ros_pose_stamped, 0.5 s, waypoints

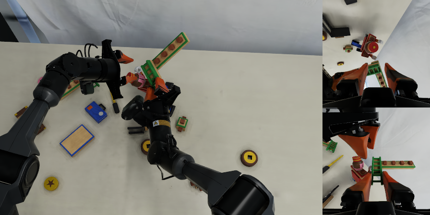R 451 -3 211, 97 14 -18, 23 -63 74, 31. L 498 73 218, 46 -59 -67, 89 25 39, 46. Camera -17 -42 989, 46 2 -89, 4 -100 0
right_pose: {position: {x: 0.4511, y: -0.0030, z: 0.2106}, orientation: {x: 0.672, y: 0.368, z: 0.602, w: 0.224}}
right_gripper: {position: 0.0306}
left_pose: {position: {x: 0.4977, y: 0.0727, z: 0.2177}, orientation: {x: 0.609, y: 0.679, z: -0.072, w: 0.403}}
left_gripper: {position: 0.0456}

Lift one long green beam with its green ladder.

right_pose: {position: {x: 0.4459, y: 0.0297, z: 0.1957}, orientation: {x: 0.672, y: 0.381, z: 0.596, w: 0.217}}
right_gripper: {position: 0.0000}
left_pose: {position: {x: 0.5080, y: 0.0719, z: 0.2674}, orientation: {x: 0.505, y: 0.701, z: -0.135, w: 0.485}}
left_gripper: {position: 0.0458}
